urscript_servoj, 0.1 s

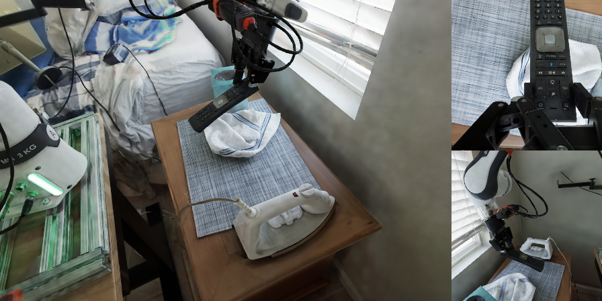R joints -23 24 21 -120 -10 120 2, 482 -16 215, -36 3 -93, -5 100 5, 49. Camera 280 -492 557, 17 65 -74, 91 -40 -14
servoj([-0.3946, 0.4154, 0.3689, -2.0871, -0.1694, 2.1009, 0.0371])
rq_move(112)

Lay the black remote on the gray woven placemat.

servoj([-0.3873, 0.5411, 0.3034, -1.9876, -0.2355, 2.0145, 0.0355])
rq_move(227)
